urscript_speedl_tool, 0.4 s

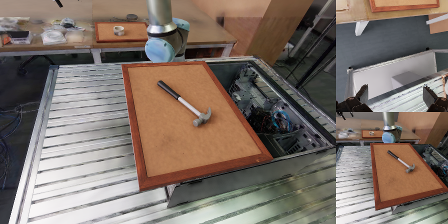R -410 288 892, 39 92 2, 92 -39 8, 88. Camera 508, 9 73 68, 99 -12 0

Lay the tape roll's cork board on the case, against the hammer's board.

speedl(in_tool([0.243, 0.140, 0.045, 0.33, 0.06, -0.26]), a=5)
rq_move(0)
